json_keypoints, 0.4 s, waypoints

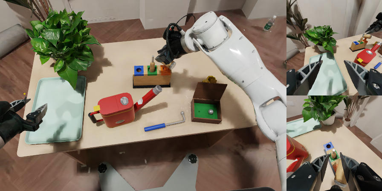R 606 -50 211, 33 55 -77, 86 -52 0, 29. L 391 387 267, 81 -32 -50, -36 -93 0, 59. Camera 93 63 817, 48 -4 -88, -8 -100 0
{"right": {"points": [566.3, -116.4, 302.6, 585.5, -37.8, 210.6, 627.5, -63.1, 210.8]}, "left": {"points": [294.0, 425.5, 326.9, 376.5, 350.6, 267.2, 405.4, 424.3, 267.2]}}

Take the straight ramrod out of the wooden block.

{"right": {"points": [577.0, -92.0, 267.4, 593.9, -12.0, 175.7, 638.7, -39.0, 175.4]}, "left": {"points": [294.1, 425.6, 327.2, 376.4, 350.6, 267.2, 405.5, 424.9, 267.3]}}
